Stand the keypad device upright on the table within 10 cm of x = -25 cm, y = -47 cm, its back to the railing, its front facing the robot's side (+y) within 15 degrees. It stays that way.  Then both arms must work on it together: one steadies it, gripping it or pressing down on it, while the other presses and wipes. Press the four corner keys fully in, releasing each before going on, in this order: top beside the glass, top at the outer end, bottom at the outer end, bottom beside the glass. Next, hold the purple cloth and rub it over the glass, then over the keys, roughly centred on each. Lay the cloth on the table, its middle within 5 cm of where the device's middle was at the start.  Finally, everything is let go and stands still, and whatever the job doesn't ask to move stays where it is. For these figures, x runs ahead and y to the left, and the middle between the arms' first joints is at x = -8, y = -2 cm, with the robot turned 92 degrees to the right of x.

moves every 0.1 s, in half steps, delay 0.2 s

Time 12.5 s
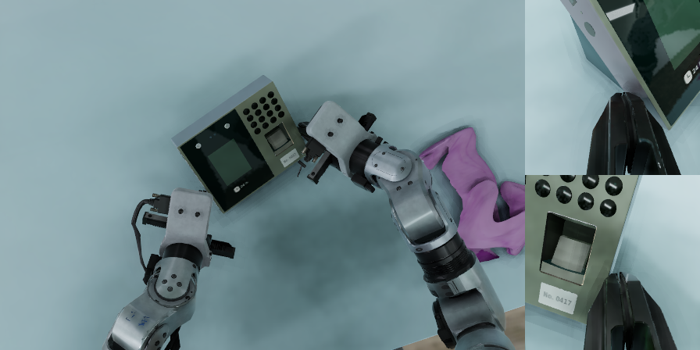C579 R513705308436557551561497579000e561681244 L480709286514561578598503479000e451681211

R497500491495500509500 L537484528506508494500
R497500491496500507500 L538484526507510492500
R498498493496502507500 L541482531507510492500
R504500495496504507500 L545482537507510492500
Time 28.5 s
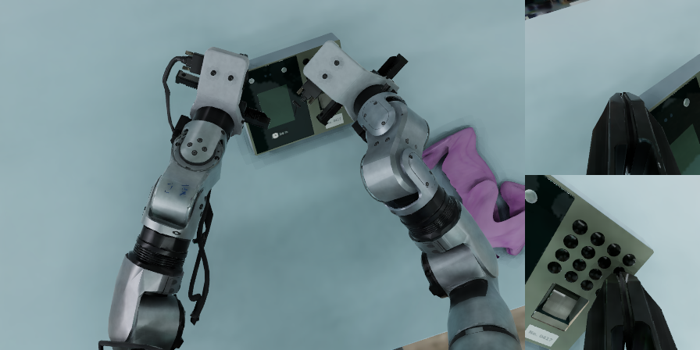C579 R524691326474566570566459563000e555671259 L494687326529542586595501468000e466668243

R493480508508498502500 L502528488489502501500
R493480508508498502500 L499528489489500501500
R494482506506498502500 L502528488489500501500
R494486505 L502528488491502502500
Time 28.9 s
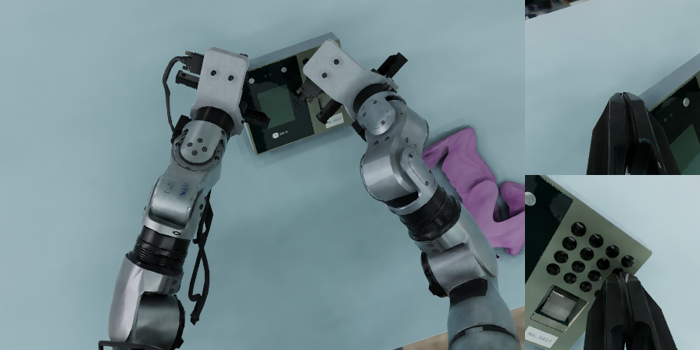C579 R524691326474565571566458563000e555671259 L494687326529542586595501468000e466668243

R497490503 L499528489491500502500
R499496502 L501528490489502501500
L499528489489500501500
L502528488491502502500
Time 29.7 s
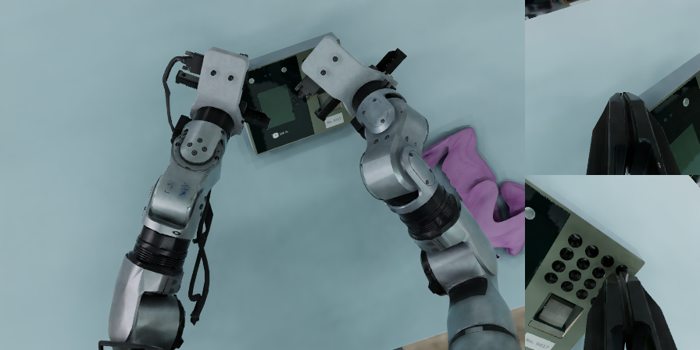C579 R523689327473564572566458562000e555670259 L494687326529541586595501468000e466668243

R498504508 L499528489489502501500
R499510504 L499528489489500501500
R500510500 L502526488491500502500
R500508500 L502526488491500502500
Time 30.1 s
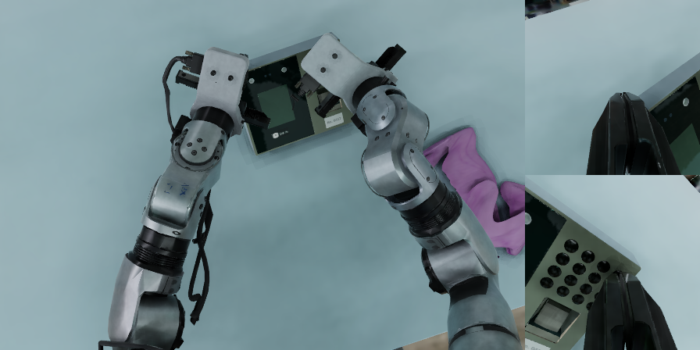C579 R523689328472563572564457563000e555670260 L494687326530542586594501467000e466668243

R501508498 L499528489489500501500
R501508498 L499528489489502501500
R501508498 L499528489489502501500
R501508498 L502526488491502502500
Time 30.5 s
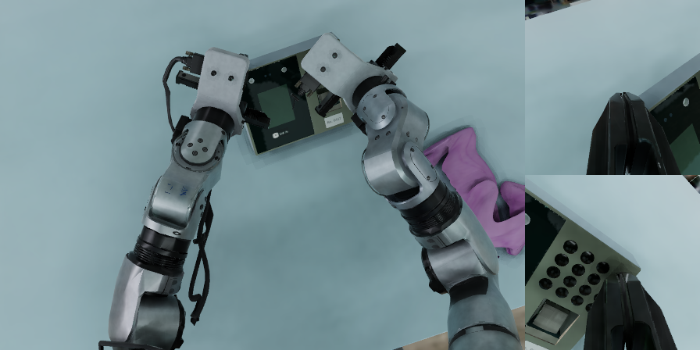C579 R523689328472563572564457563000e555670260 L494687326529542586595501468000e466668243

R501508498 L502526488491500502500
R501508498 L502528488491500502500
R501508498 L499528489489500501500
R501508496 L499528489489502501500
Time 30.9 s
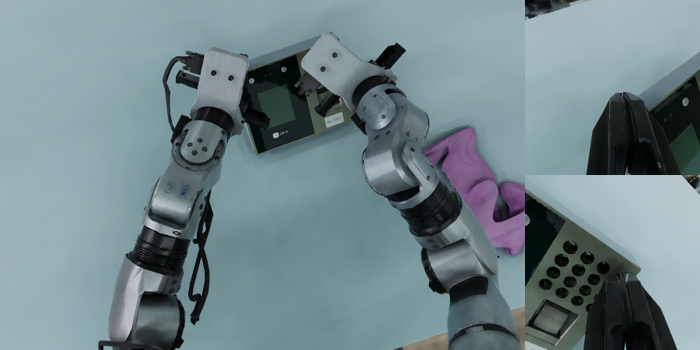C579 R523689328471563572564457563000e555670260 L494687326529542586595501468000e466668243

R501506496 L499528489489502501500
R501506496 L502526488491502502500
R501506496 L502528488491500502500
R501506498 L501528490491500502500
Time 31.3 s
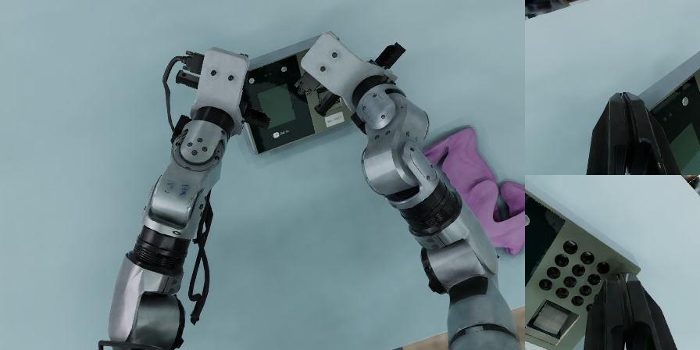C579 R523689329471563572564457563000e555670260 L494687326529542586595501467000e466668243

R501504498 L499528489489500501500
R501504498 L499528489489500501500
R501504498 L499526489491500502500
R501504498 L499526489491500502500
R501504498 L499526489491502502500
R501504498 L499528489489500501500
R501504498 L499528489489500501500
R501504498 L499526489491500502500
R501504498 L500526487491502502500
R502498494 L502526488491502502500
R505490491500498500500 L499528489489500501500
R506498481 L499528489489500501500
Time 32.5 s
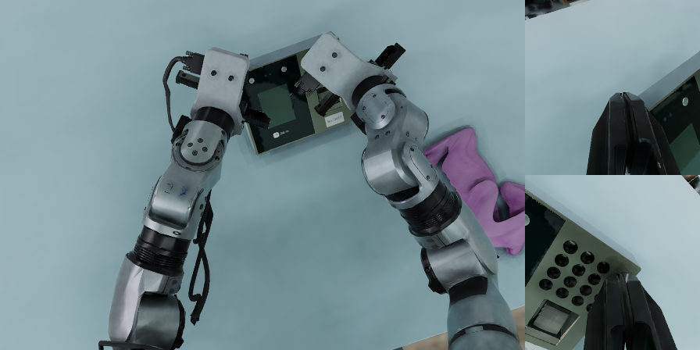C579 R523689328472564572565457563000e555670259 L494687326529542586595501467000e466668243

R504500478506496502500 L499528489489500501500
R501496484508498502500 L501526490491502502500
R498492491508498500500 L499526489491502502500
R499492496508498500500 L501526490489500501500
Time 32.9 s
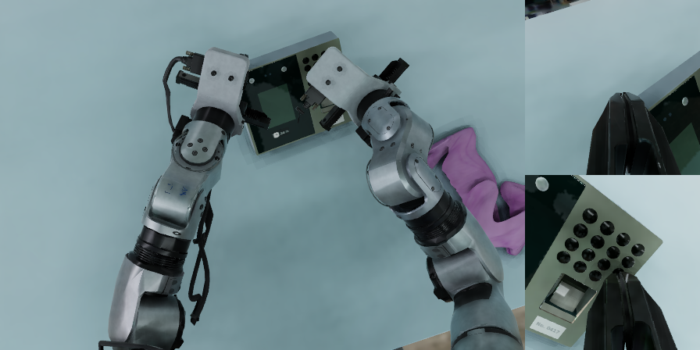C579 R525693323471566569564460565000e557672257 L494687326529542586595501467000e466668243

R501494496508498500500 L501526490491500502500
R499492498508498500500 L499528489491500502500
R498490501510498501500 L499526489491500502500
R499488504510500501500 L499528489491500502500
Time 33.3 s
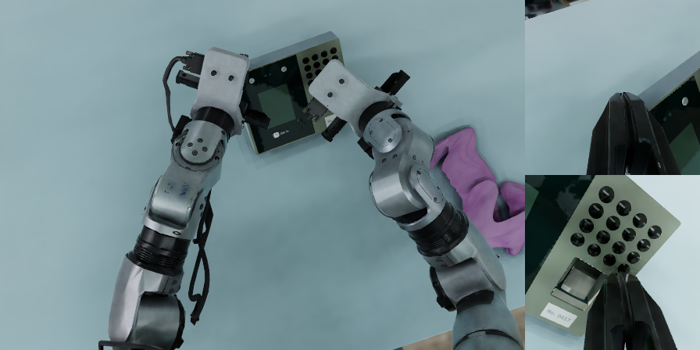C579 R525695321471567569564461566000e558674255 L494687326529542586595501467000e466668243

R497488510508500500500 L499528489489500501500
R495486515508500500500 L499528489489500501500
R497486516509500498500 L499528489489500501500
R498484512509498498500 L499526489491500502500
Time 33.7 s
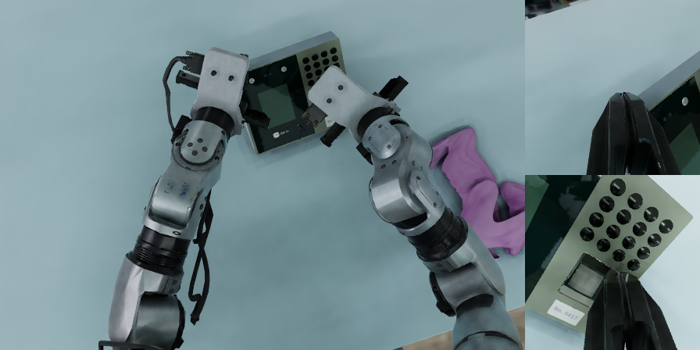C579 R525697320471566569565461566000e558675254 L494687326529542586595501467000e466668243

R501482511509498498500 L499526489491500502500
R499482510508498500500 L499526489491500502500
R501484511508500500500 L499528489489500501500
R501484511508500500500 L499528489489500501500
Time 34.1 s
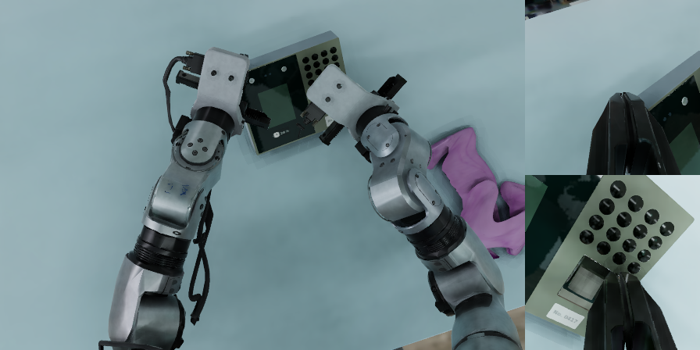C579 R525697321470566569564460566000e558675254 L494687326529542586595501467000e466668243

R502486509506500500500 L499528489489500501500
R501490504 L499526489491502502500
R501492504 L499526489491500502500
R499494502 L502526488491502502500
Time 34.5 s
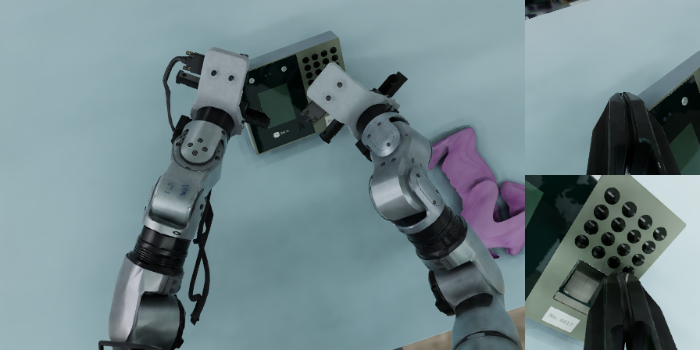C579 R525696321470565570564459565000e558675254 L494687326529542586595501467000e466668243

R499496502 L499528489489500501500
L499528489489500501500
L499528489489500501500
L499526489491502502500
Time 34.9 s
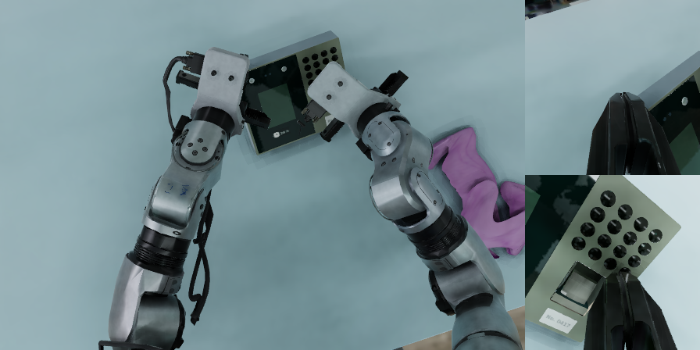C579 R525695322470564571564458564000e558675254 L494687326529542586595501467000e466668243

R501500504 L499526489491502502500
R502498507 L501526490491502502500
R502502507 L502526488491500502500
R501510502 L499526489491500502500
R500510500 L499528489489500501500
R500508500 L499528489489500501500
R499508498 L499528489489502501500
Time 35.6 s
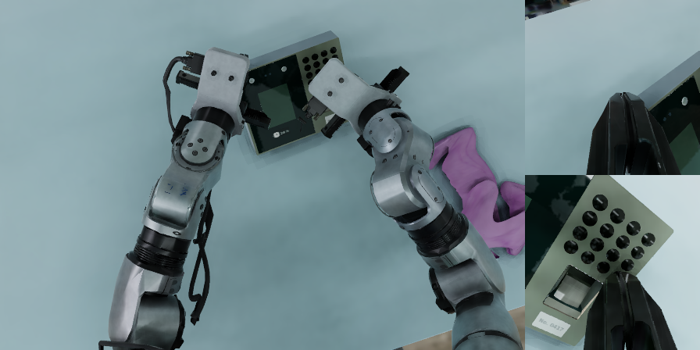C579 R525694323470563572564457564000e558674254 L494687326529541586595501467000e466668243

R499508498 L499526489491502502500
R499508498 L501526490491500502500
R499508498 L502526488491500502500
R499508498 L497528489489500501500
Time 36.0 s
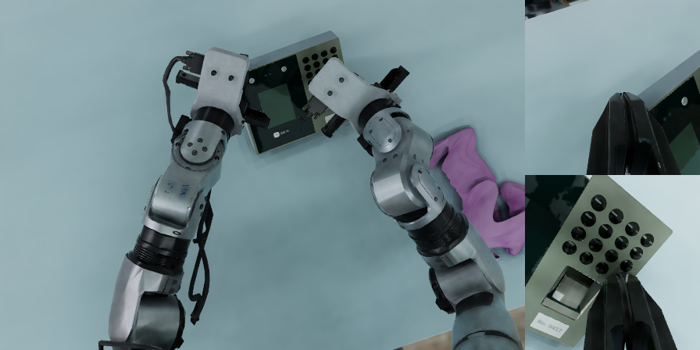C579 R525694323470563572564457564000e558674254 L494687326530542586594501467000e466668243

R499508496 L499528489489500501500
R499508496 L499528489489502501500
R499506496 L499528489491502502500
R501506498 L500526487491502502500
R501506498 L500526487491500502500
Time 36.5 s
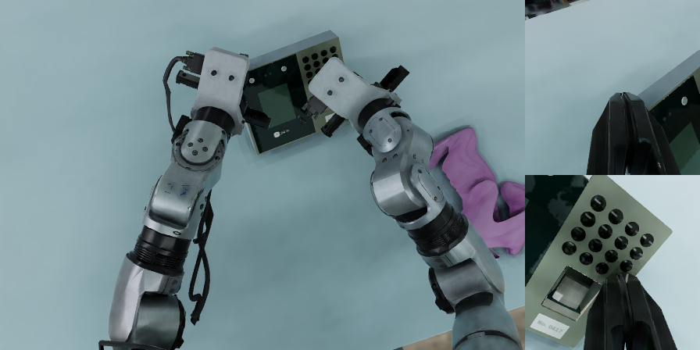C579 R525694323470563572564457564000e558674254 L494687326529542586595501467000e466668243

R501506498 L499528489489500501500
R501506496 L499528489489500501500
R501504498 L499528489489500501500
R499504498 L499526489491500502500
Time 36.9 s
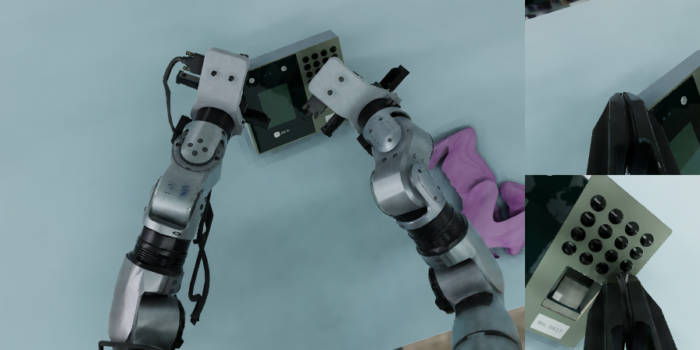C579 R525694324470563572564457564000e558674254 L494687326529542586595501467000e466668243

R501506496 L499526489491500502500
R501504498 L499526489491500502500
R501504498 L499528489489500501500
R501504498 L499528489489500501500
R501504498 L499528489489500501500
R501504498 L499526489491500502500
R502498494 L499526489491500502500
R503490490498498499500 L499526489491500502500
R486488483 L499528489489500501500
R469480486506496500500 L499528489489500501500
R466480490508498500500 L499528489489500501500
R470476497511498499500 L499526489491500502500
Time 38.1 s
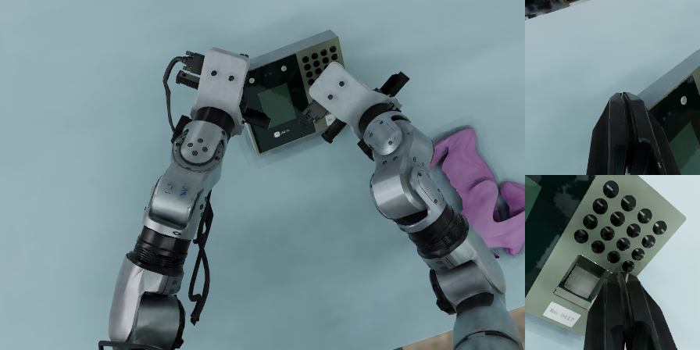C579 R524696320470566569564461566000e558675254 L494687326529542586595501467000e466668243

R475476501511498499500 L499526489491500502500
R476478503509498498500 L499526489491500502500
R480478504509500498500 L499528489489500501500
R482480505511500499500 L499528489489500501500
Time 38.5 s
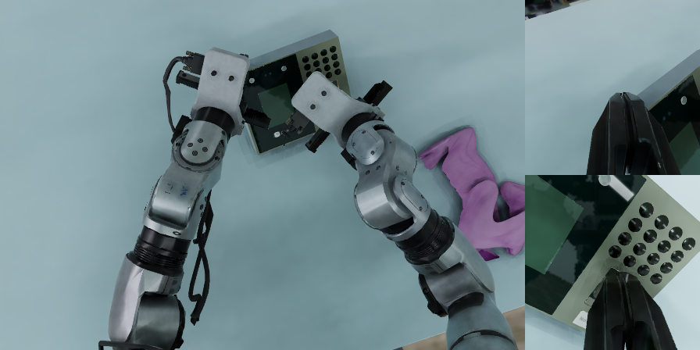C579 R519696318469566568564461567000e555676254 L494687326529542586595501467000e466668243

R486482504509500498500 L499528489489500501500
R489480507511498499500 L499526489491500502500
R492484512509498498500 L499526489491500502500
R493486517511498499500 L499526489491500502500
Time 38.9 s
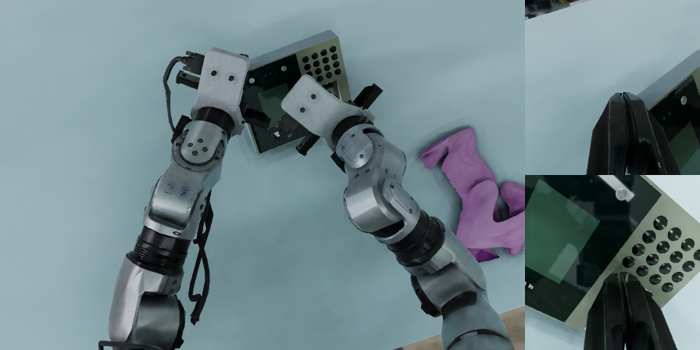C579 R517696317469566568564461566000e553676254 L494687326529542586595501467000e466668243

R493488515509500498500 L499528489489500501500
R494482513509500498500 L499528489489500501500
R497482510508500500500 L499528489489500501500
R495482509508498500500 L499526489491502502500
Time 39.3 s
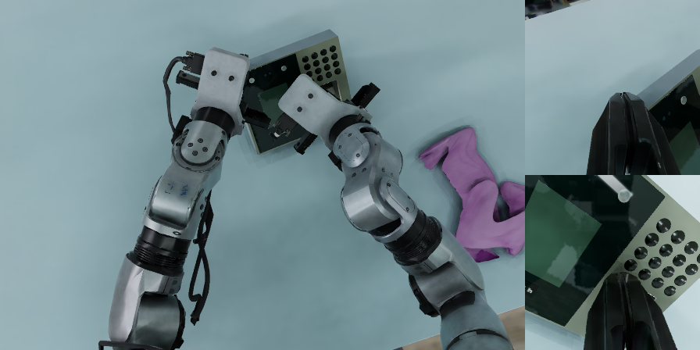C579 R516697318470566569564460566000e553676254 L494687326529541586595501468000e466668243

R495482509508498500500 L499526489491502502500
R495482509508498500500 L502528488489502501500
R498484508506500500500 L499528489489500501500
R498488506 L501526490489500501500
